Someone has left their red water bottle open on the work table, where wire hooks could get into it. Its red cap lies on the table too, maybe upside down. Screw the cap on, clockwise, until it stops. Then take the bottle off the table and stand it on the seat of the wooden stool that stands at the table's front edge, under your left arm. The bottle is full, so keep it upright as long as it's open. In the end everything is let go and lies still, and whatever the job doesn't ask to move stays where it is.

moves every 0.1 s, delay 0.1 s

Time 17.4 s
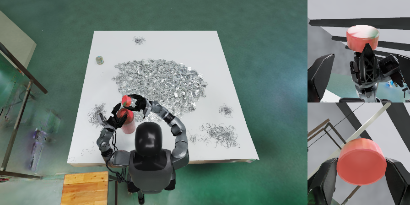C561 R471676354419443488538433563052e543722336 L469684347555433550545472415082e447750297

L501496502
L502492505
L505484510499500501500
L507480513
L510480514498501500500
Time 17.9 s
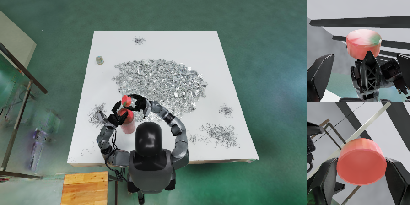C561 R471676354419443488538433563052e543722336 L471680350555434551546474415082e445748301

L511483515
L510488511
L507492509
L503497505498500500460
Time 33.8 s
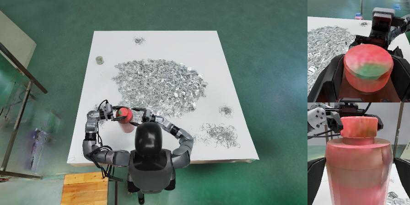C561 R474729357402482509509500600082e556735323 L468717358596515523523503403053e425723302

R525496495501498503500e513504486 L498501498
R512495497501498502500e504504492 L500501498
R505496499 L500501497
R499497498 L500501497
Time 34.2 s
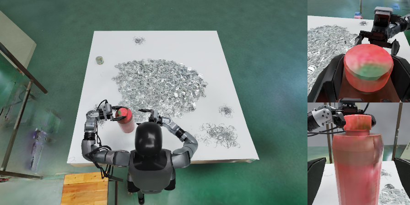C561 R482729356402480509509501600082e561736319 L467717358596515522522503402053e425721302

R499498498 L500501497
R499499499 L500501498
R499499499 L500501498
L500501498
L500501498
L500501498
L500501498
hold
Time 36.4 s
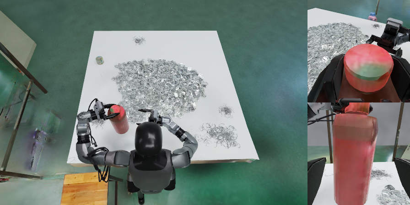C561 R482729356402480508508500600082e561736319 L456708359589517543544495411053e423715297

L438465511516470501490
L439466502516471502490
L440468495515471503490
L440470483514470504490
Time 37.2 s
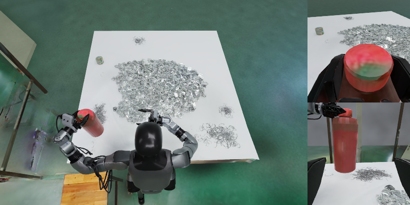C561 R482729356402480507508500600082e561736319 L411706350536517592593496465053e424720283

L450475443510471509490
L456476437508472510490
L461477434507472510490
L469478429506473511490
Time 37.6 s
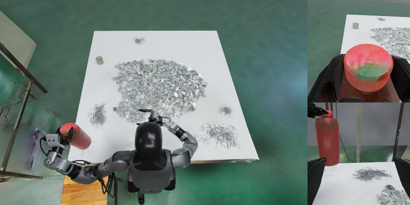C561 R482729356402480507508500600082e561736319 L393706327500516599600496501053e428722271

L473480427504473511490e519498464
L481481425502473511490e523496464
L487480424502474511490
L496485427502476512490
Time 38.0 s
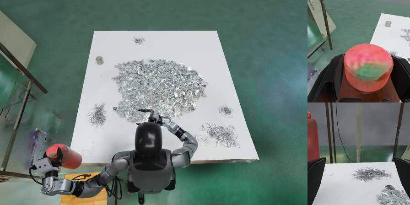C561 R482729356402480507508500600082e561736319 L384706299464517592593496537053e436723259

L501493429500477512490
L506512437497478512490
L510522445495480513490
L511532460494486513490e538528498
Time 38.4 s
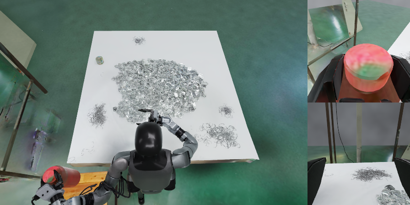C561 R482729356402480507508500600082e561736319 L385714273438514577577495563053e448729252

L509535470494490513490e533525503
L502537483494494514490
L497537492495498514490
L494533496493500514490
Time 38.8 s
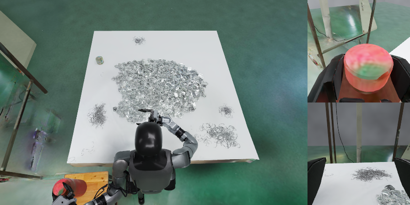C561 R482729356402480507508500600082e561736319 L389735262428513568568494573053e459740255

L493529494492499513490
L493516494492499512490
L493506495493499512490e497497497
L493497496494500512490e496495495
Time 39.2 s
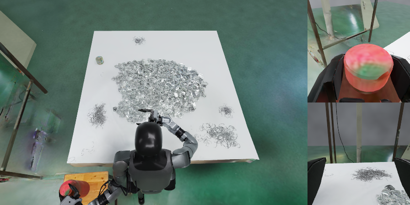C561 R482729356402480507508500600082e561736319 L389752262427514567567496574053e460745260

L491492496495500513490
L492489495496499512490
L494488496495499511490
L496491498496500507490
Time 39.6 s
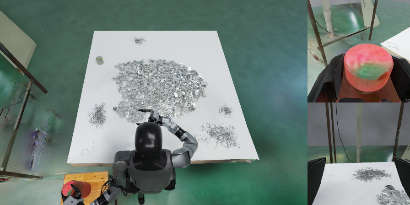C561 R482729356402480507508500600082e561736319 L389759261427514567567496574053e459744260

L498495497496500504490
L500500497496499502490e505496494
L501505497496498500490e506496493
L500504496497498500490
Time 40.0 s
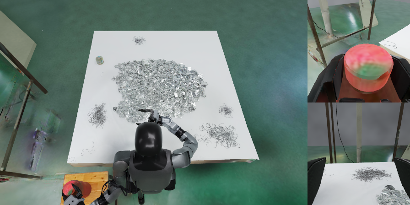C561 R482729356402480507508500600082e561736319 L389759262428514568569498573053e459744260

L499503495497497500490
L499503494498497500490
L499503494498497500490
L499503494498497499490
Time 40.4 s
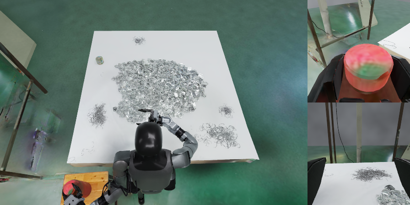C561 R482729356402480507508500600082e561736319 L389759263429514569569499572053e460744259

L500503494497497499490
L500503494497497500490
L500502493497496500490
L500502493498496500490
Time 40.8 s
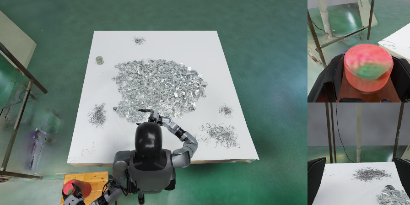C561 R482729356402480507508500600082e561736319 L389759263429514569569499572053e460744259

L499502493498496500490
L499502493498497500490
L499502493497497500490
L499502493497497500490
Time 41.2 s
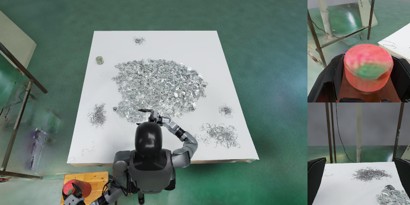C561 R482729356402480507508500600082e561736319 L389759263429514569569499572053e460744259

L500502493497497500490
L500502493498497500490
L500502493498497500530
L500502493498496500530
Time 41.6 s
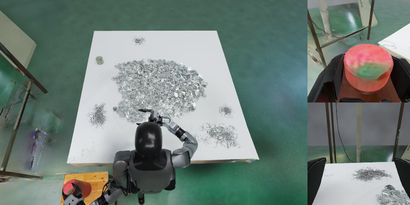C561 R482729356402480507508500600082e561736319 L389759263429514569569498572056e460744259

L500501493497496500524
L499498495496498502506
L498497495496499503500
L498497495496498502500
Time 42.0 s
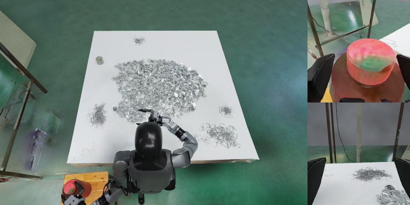C561 R482729356402480507508500600082e561736319 L390761263428515567568496574081e461744259

L498497495496498503500
L499490494496498503500
L500484492497498503500
L503471489497498503500
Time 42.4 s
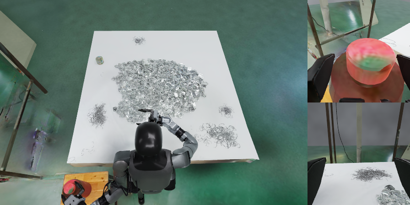C561 R482729356402480507508500600082e561736319 L390760263428516568568496573081e461744259

L505460486497498503500
L506456486497498503500
L503469491498498504500
L500483494498498504500
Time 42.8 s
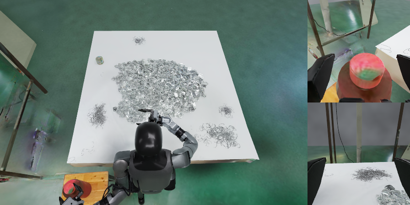C561 R482729356402480507508500600082e561736319 L393750260428517568568496573081e465741256

L499491494497498503500
L499493494497498503500
L498493494497498503500
L498494494497497504500
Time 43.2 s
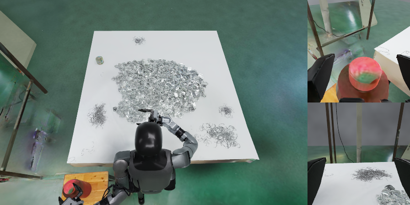C561 R482729356402480507508500600082e561736319 L393748260428516568568495573081e465741255

L498494494497497504500
L498494494497497504500
L498493494497498504500
L498493494497498504500
L498494494497498503500
L498494494497497503500
L498494494497497504500
L498493494496498504500
L498494494497498504500
L498494494497497503500
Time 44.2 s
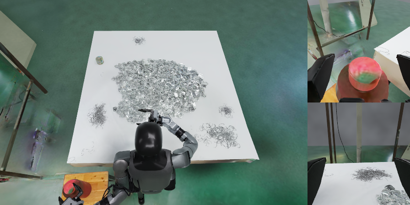C561 R482729356402480507508500600082e561736319 L393748260428516568568495573081e465741255

L498494494497497503500
L498493494497498503500
L498494494497498504500
L498494493497498504500
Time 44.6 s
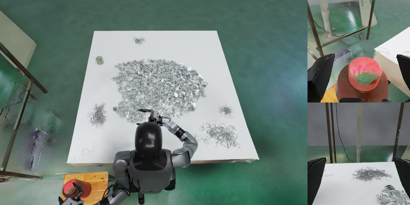C561 R482729356402480507508500600082e561736319 L393748260428516568568495573081e465741255

L498494494496497504500
L498493494496497504500
L498493494496498504500
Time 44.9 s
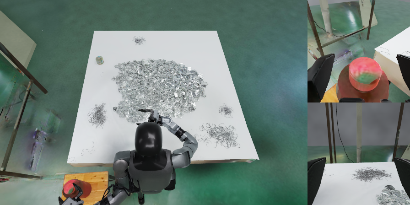C561 R482729356402480507508500600082e561736319 L393748260428516568568496573081e465741255

done
